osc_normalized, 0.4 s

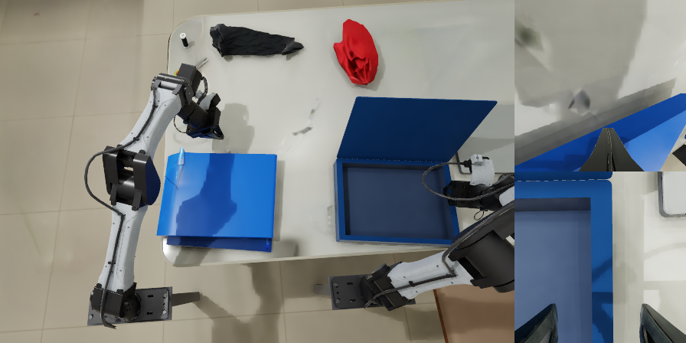R 242 -590 79, 39 -2 -92, -12 -99 -2, 56. L 460 68 82, -16 -50 -85, -5 -86 52, 0. Camera 26 -32 952, 34 -1 -94, -6 -100 -2

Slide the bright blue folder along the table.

[0.040, -0.018, -0.136, 0.000, 0.000, 0.000, -0.13, -0.081, 0.005, -0.176, 0.009, 0.074, 0.000, 1.00]
